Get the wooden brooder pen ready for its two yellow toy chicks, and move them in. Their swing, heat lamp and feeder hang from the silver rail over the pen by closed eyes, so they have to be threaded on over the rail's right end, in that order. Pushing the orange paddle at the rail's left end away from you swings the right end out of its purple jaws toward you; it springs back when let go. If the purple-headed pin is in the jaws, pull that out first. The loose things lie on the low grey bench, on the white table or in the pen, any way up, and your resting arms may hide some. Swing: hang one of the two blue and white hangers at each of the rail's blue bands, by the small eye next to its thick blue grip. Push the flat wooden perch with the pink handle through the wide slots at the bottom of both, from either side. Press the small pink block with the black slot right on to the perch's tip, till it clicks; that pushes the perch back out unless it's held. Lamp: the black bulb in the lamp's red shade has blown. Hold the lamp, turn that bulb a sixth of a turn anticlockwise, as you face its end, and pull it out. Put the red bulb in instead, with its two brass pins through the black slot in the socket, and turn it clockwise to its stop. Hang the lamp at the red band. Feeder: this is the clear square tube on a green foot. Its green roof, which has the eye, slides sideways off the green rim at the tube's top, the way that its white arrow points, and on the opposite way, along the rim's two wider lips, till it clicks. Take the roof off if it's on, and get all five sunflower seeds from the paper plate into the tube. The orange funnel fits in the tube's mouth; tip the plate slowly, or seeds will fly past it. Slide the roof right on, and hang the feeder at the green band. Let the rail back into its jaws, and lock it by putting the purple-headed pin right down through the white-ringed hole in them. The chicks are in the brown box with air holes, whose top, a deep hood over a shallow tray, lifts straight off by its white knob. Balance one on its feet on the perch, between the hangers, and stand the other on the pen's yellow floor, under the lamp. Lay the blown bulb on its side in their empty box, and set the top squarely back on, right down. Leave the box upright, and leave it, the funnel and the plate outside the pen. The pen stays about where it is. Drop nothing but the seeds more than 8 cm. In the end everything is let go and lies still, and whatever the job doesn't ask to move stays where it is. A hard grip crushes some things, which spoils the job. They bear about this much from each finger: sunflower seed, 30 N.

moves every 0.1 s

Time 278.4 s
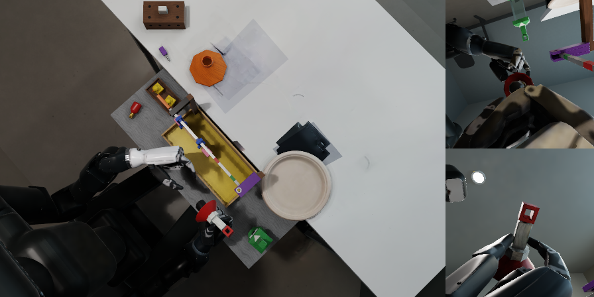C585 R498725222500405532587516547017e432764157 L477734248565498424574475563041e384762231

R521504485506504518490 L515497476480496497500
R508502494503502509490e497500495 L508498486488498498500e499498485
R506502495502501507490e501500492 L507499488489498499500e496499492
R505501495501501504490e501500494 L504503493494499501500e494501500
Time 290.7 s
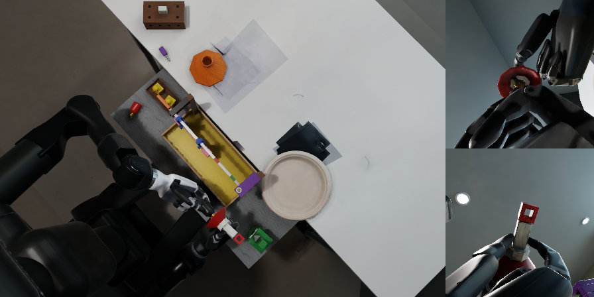C585 R503726219516405527585527546017e432764154 L488730232580472447541590516027e405730295

L482507512504501497490e481486521
L481506507514502490490
L482503501522503483490
L479505495524504481490
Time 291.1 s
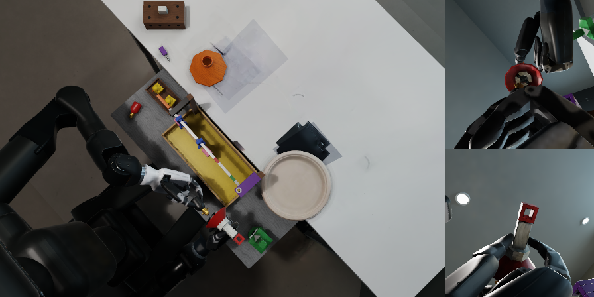C585 R503726219516405527585527546017e432764154 L482731235573471438558574535027e399728300

L476508493525504481490
L476509494525504481490
L477510494525504482490
L477511494525503482490
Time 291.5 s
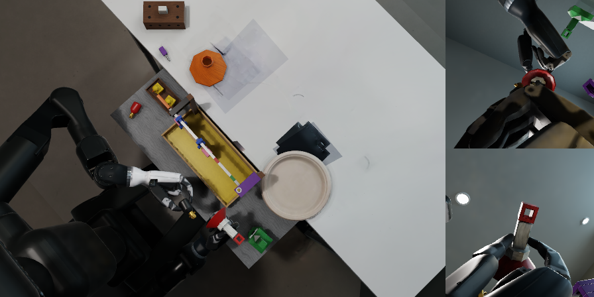C585 R503726219516405527585527546017e432764154 L474732234562476425577534553027e391731300

L477510494526503481490
L477510495526504481490
L478511496526504481490
L480512499527503481490
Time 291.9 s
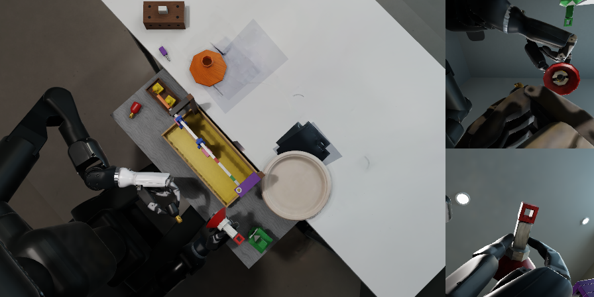C585 R503726219516405527585527546017e432764154 L465733231552489415584486553027e385732301

L481513500528502482490
L486516505530502486490e484496506
L490520510532501491490e486492508
L495523518534499495490
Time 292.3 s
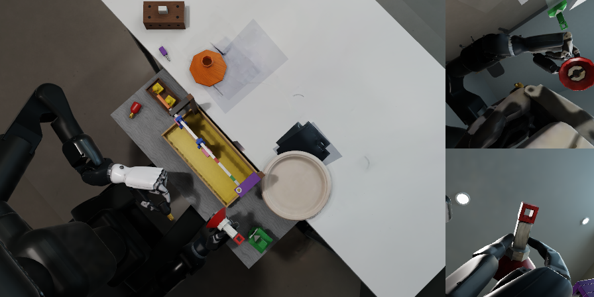C585 R503726219516405527585527546017e432764154 L460739233549517415579450536027e379730303

L497523520535499496490
L499521521535499496490
L500520521534499497490
L501519520526496499490e456529479
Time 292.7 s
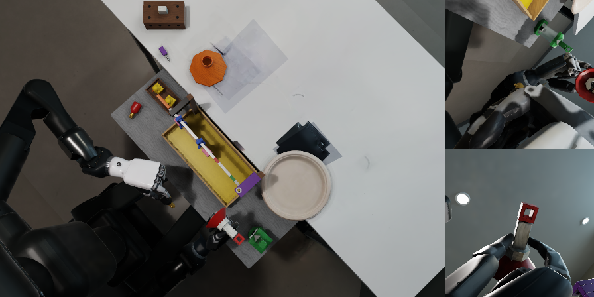C585 R503726219516405527585527546017e432764154 L459746239550553432575434504027e373728304

L500517518518494500490e469522482
L499512512513496499490
L499509509510498499490
L501505506506499500490
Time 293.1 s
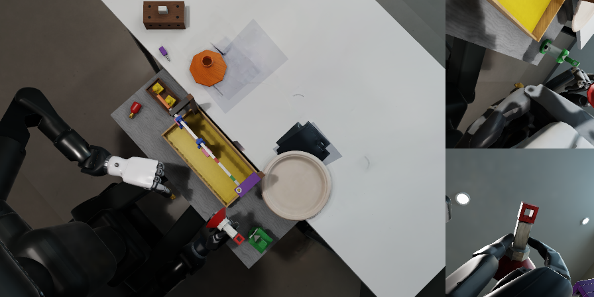C585 R503726219516405527585527546017e432764154 L458751242553564444574434494027e366733300

L501502505e496503497
L502499503e497503497
L501499502
hold
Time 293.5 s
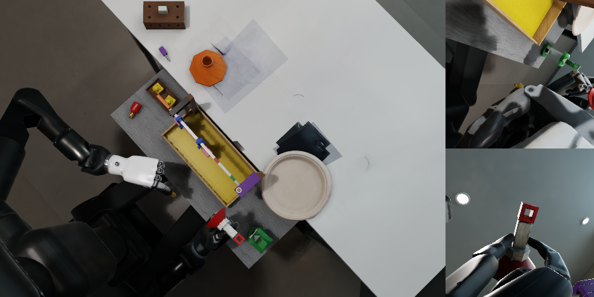C585 R503726219516405527585527546017e432764154 L458751244553565446575434493027e365734300

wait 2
L500503503505500499490
L500506505510500499490
L499512508518500499490e495504496
L499515512524499498490e494505495
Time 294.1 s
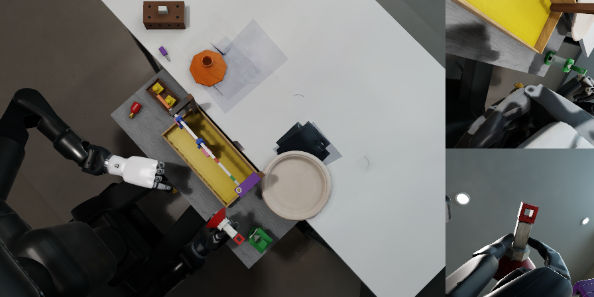C585 R503726219516405527585527546017e432764154 L459754246555573460572434479027e365734300

L498520514528499498490
L497523516532499498490
L497525518534499498490e494506493
L497525519534498498490e491510489
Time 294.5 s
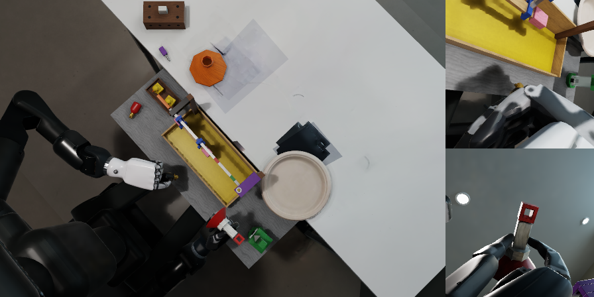C585 R503726219516405527585527546017e432764154 L458762253560580500570448451027e363735298

L496527517533498498490
L496525515533499498490
L497525514532500499490
L497525513530500499490e488517479
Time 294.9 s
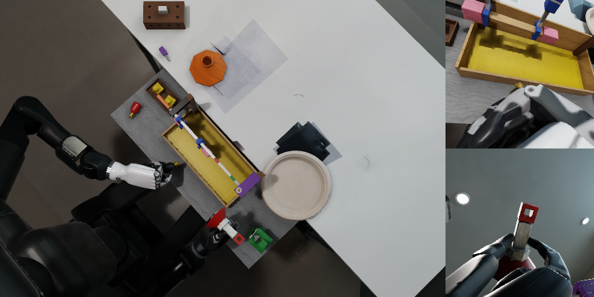C585 R503726219516405527585527546017e432764154 L457771260563567538568474431027e362739295

L497521511524499499490e485519477
L495519509518498500490
L497516507516499499490
L499514508516499499490e496509487
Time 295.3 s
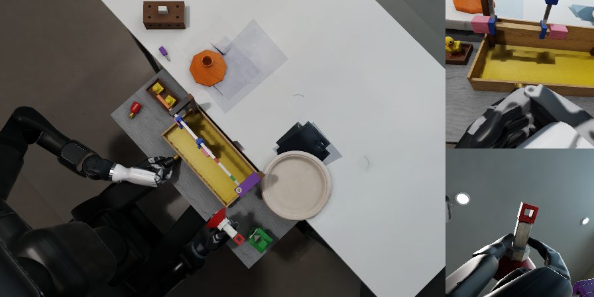C585 R503726219516405527585527546017e432764154 L456777264565552556568494427027e358744289

L500517505512499499490e497511486
L499522502507499500490
L499523503503499502490
L498524505501498503490
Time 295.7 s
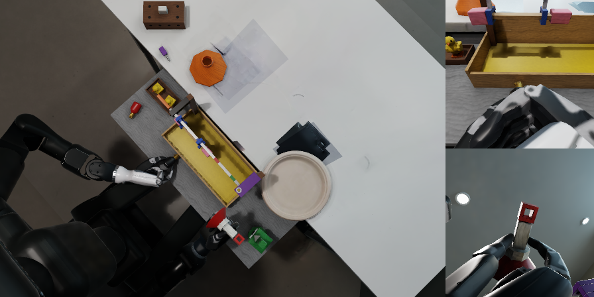C585 R503726219516405527585527546017e432764154 L455785265564547561568501427027e357747284

L500510502500499500514
L501503501
L501499500500500499519e496503494
L501499500500500499514e495504493
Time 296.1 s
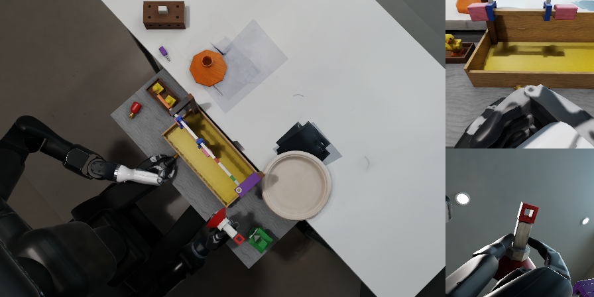C585 R503726219516405527585527546017e432764154 L456786266564546562569501428037e357748283

L500500499500500500508
L499502498
hold
hold
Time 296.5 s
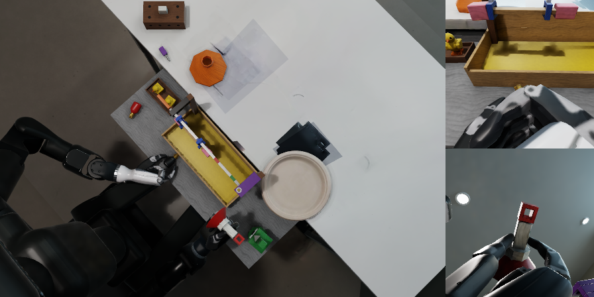C585 R503726219516405527585527546017e432764154 L456786266564546561569501428039e357748282

hold
L494495494
L488491488
L486490487
L486494490
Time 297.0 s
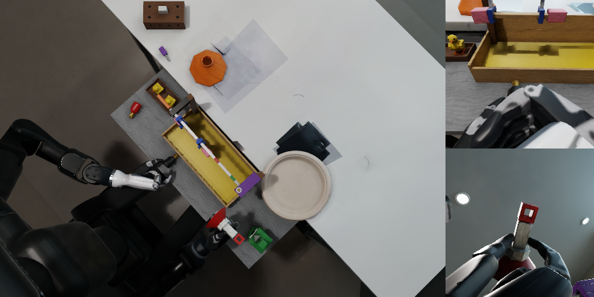C585 R503726219516405527585527546017e432764154 L453783261565546561568501427039e354748281

L491497496
L496500499
L498501502
L499500502
L499500502
L499500502
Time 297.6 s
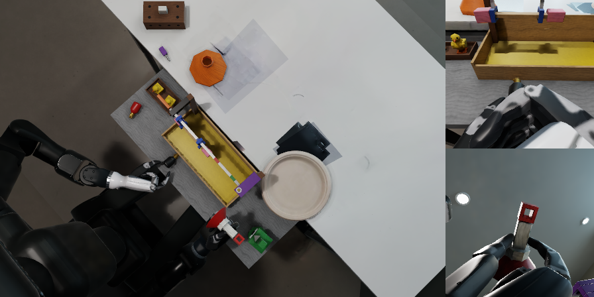C585 R503726219516405527585527546017e432764154 L451783261564546561569501427039e353748281

hold
hold
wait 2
L495494508499499501505
L491488516498498502505
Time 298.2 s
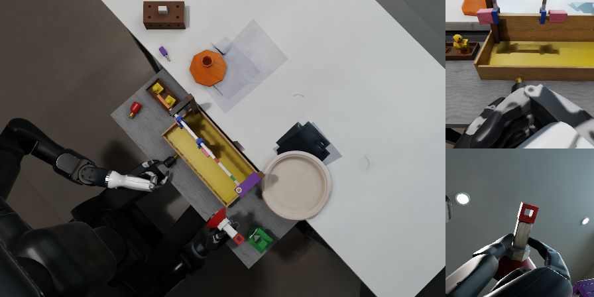C585 R503726219516405527585527546017e432764154 L450781262563547561569501428040e351746282

L484480528498496503505
L479474535498495504500
L475477544498491505500
L474483549497488506500
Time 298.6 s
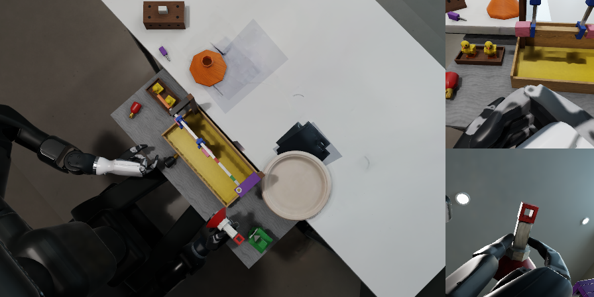C585 R503726219516405527585527546017e432764154 L441774276553555564576502435041e344737290

L474493552497486506500
L476499553497485505500
L476508551495488503500
L475515548495491501500e479486498
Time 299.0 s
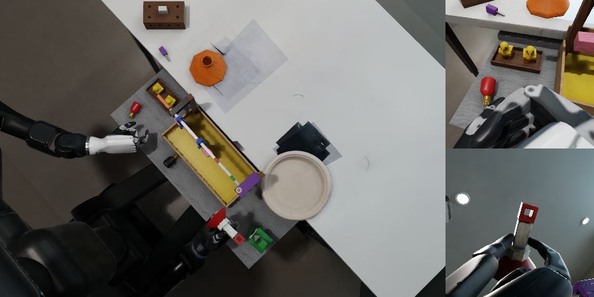C585 R503726219516405527585527546017e432764154 L433774295539562568585503448041e337729294

L476519542496494501500e479493492
L477520536495495500500
L483515525496496500500
L489509518498497500500
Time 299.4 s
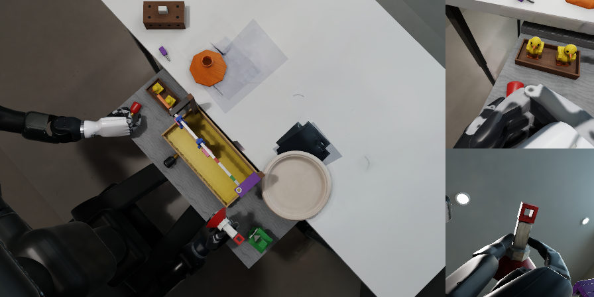C585 R503726219516405527585527546017e432764154 L425782307534567566588501453041e332727293

L496503508e494505491
L499500504e495506491
hold
L500502498
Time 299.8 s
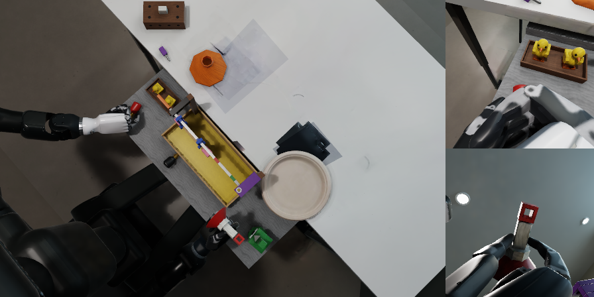C585 R503726219516405527585527546017e432764154 L424782309534567566589500455041e330727291

hold
hold
hold
hold
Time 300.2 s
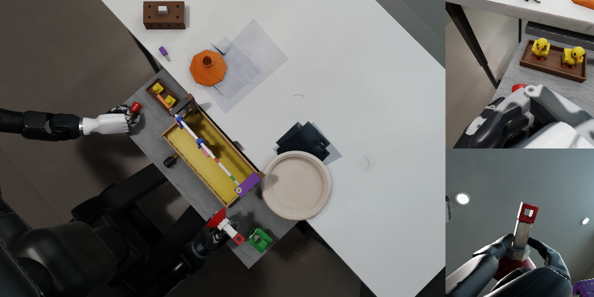C585 R503726219516405527585527546017e432764154 L424782309534567566589500454041e331728291

hold
L504505503500502500500
L507510507500503500500
L507511509
L507507509500501499500e504512492
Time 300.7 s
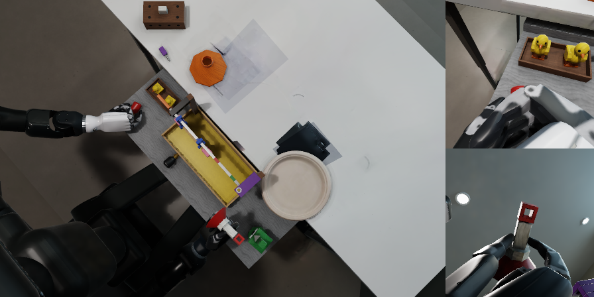C585 R503726219516405527585527546017e432764154 L426785311536567565587500451041e332729291

L505505506e501512490
L502504505
L500504502500500500490
L500502500500500500490
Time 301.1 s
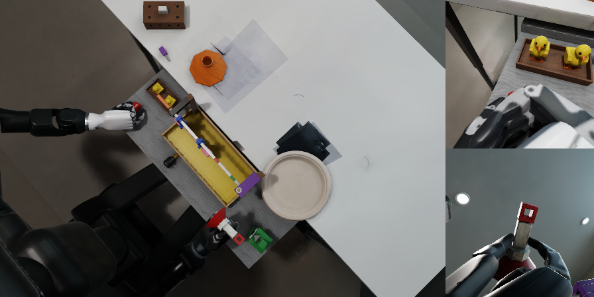C585 R503726219516405527585527546017e432764154 L427787313537567564587499451039e333732289

hold
hold
hold
hold
L500499501500500500466
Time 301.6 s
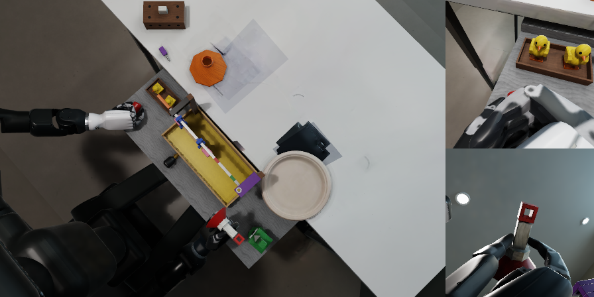C585 R503726219516405527585527546017e432764154 L427787313537567564587499451032e333732289

L500499501500500500466
L500499501500500500478
L500500501500500500478
L500500500500500500478
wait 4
L499490501
